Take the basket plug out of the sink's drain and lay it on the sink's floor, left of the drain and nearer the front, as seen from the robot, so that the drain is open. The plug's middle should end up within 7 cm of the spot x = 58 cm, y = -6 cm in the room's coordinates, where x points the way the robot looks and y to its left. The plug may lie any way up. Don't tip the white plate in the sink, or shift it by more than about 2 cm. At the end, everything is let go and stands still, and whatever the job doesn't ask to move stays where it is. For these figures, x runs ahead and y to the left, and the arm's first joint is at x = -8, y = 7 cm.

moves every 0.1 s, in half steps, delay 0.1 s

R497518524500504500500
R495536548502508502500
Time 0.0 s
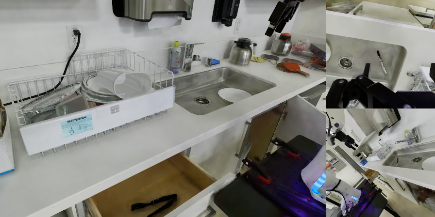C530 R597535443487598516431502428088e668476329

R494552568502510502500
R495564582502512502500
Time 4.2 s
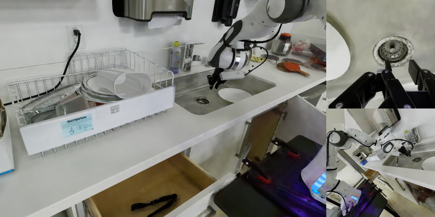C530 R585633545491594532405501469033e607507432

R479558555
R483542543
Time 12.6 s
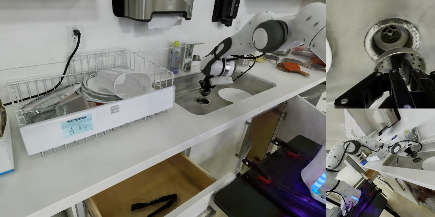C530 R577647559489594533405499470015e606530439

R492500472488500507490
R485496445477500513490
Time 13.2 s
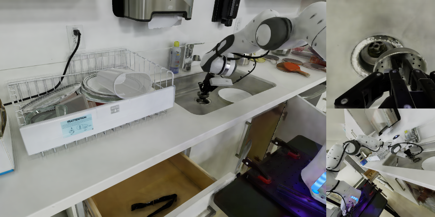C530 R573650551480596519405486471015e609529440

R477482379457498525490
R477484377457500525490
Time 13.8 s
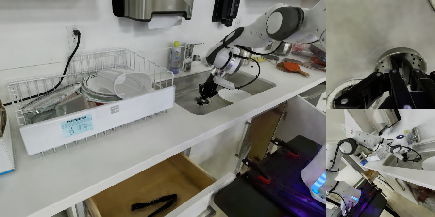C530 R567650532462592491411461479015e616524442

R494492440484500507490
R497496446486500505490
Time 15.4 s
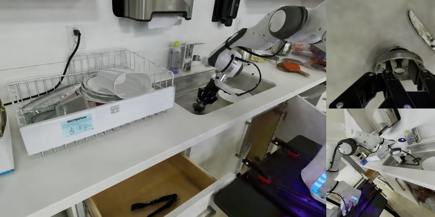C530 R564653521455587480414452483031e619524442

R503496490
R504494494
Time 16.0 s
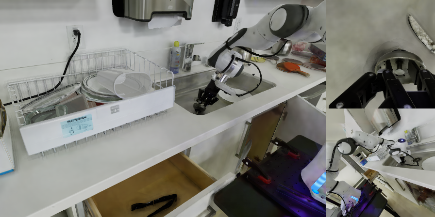C530 R565653519456587480414452484031e619522442

hold
hold
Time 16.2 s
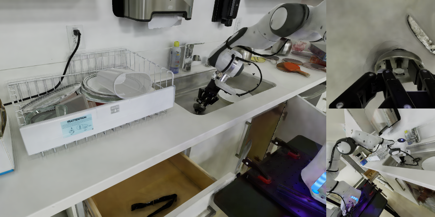C530 R565652519456587480414452484031e619522442

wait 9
R506486506
R515470509
R527440514
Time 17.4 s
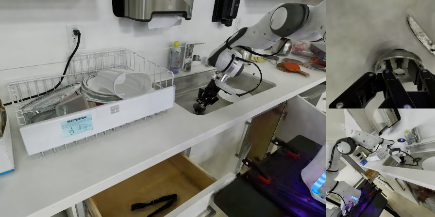C530 R565652519456587480414452484031e619521442

R541412520
R551388517
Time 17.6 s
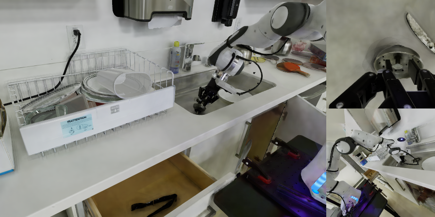C530 R566650521455588481414452483031e620520441

R556376507
R546406493494498498500
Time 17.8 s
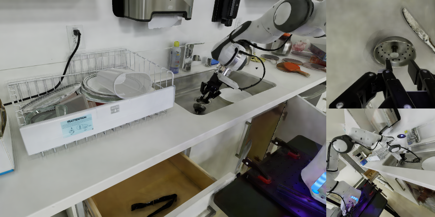C530 R568642524455587483414452483031e621516440

R533442484494498496500
R523476477494498496500
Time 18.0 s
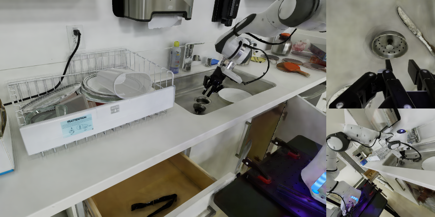C530 R571635526454587483414451484031e623512439

R515496475494496494500
R515500477494496494500
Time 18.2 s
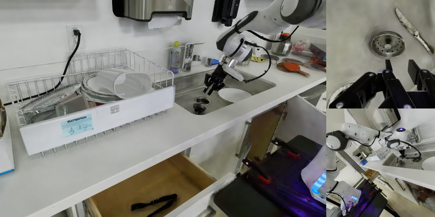C530 R571633526454587483414451484031e623510439

R513498481494496496500
R513494487496498496500
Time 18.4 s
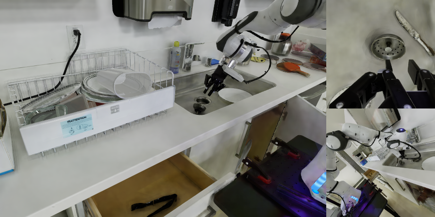C530 R571634524454587482414451484031e623510439

R511492491
R508492496
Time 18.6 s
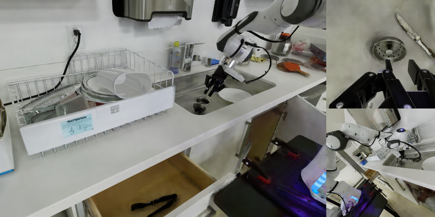C530 R572634524455587480414452484031e623510439

R504494498
hold
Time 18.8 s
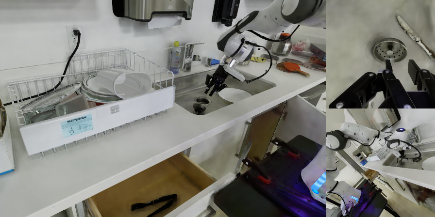C530 R573633523456587480413452484031e623509438

hold
hold
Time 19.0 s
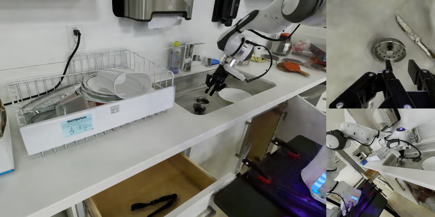C530 R573632523456587480413453484031e623509438

hold
hold
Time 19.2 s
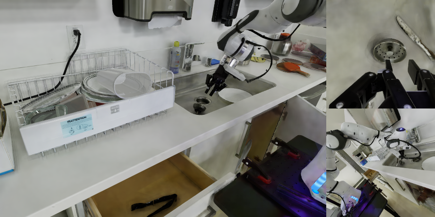C530 R573632523456587480413453484031e623509438

hold
hold
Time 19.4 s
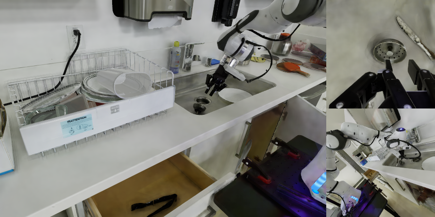C530 R573632523456587480413453484031e623509438

hold
hold
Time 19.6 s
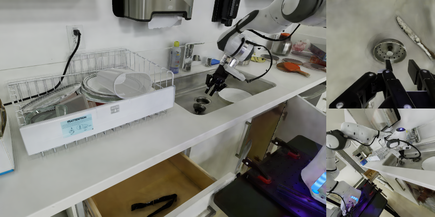C530 R573632523456587480413453484031e623509438

hold
hold
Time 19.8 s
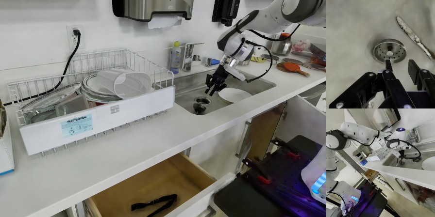C530 R573632523456587480413453484031e623509438

hold
hold
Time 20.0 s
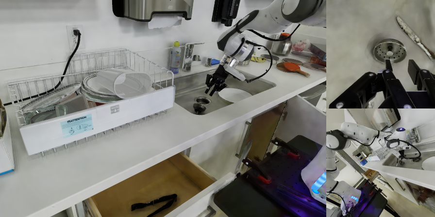C530 R573632523456587480413453484031e623509438

hold
hold
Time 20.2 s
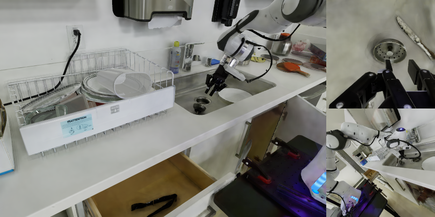C530 R573632523456587480413453484031e623509438

done
